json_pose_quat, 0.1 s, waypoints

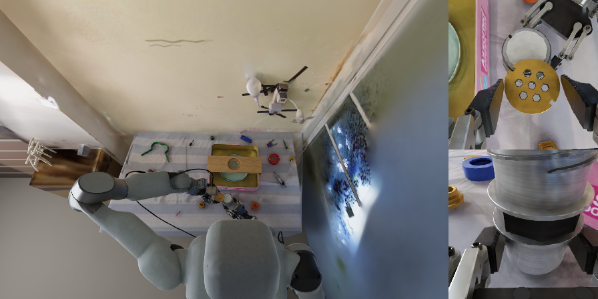R 316 32 24, 68 64 -34, 69 -73 0, 56. L 311 74 123, -3 -53 -85, -100 4 1, 55. Camera 36 25 1293, 43 1 -90, 0 -100 -1
{"right": {"position": [0.316, 0.032, 0.024], "rotation": [0.211, -0.762, -0.302, -0.532], "gripper": 0.056}, "left": {"position": [0.311, 0.074, 0.123], "rotation": [0.200, 0.667, -0.693, 0.188], "gripper": 0.055}}

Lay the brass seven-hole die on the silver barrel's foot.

{"right": {"rotation": [0.208, -0.761, -0.304, -0.533], "gripper": 0.042}, "left": {"position": [0.312, 0.071, 0.124], "rotation": [0.196, 0.666, -0.694, 0.192], "gripper": 0.041}}
